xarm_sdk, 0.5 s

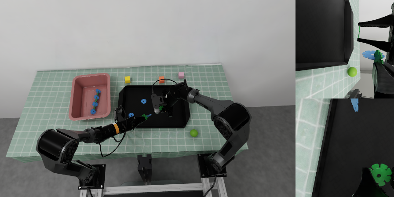R 295 -82 101, 11 25 -96, 98 11 14, 32. L 221 33 139, 39 -87 -30, -1 -33 94, 1. Camera -111 20 932, 49 -3 -87, -8 -100 -1
right.set_servo_cartesian([295.2, -82.4, 101.3, 171.7, -13.3, 98.2])
right.set_gripper_position(269)
left.set_servo_cartesian([221.1, 32.8, 138.8, 107.6, -7.8, 21.6])
left.set_gripper_position(11)

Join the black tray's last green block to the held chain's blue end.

right.set_servo_cartesian([263.3, -53.1, 122.6, 169.1, -14.8, 114.6])
right.set_gripper_position(215)
left.set_servo_cartesian([221.0, 32.6, 138.9, 107.5, -7.8, 21.6])
left.set_gripper_position(0)
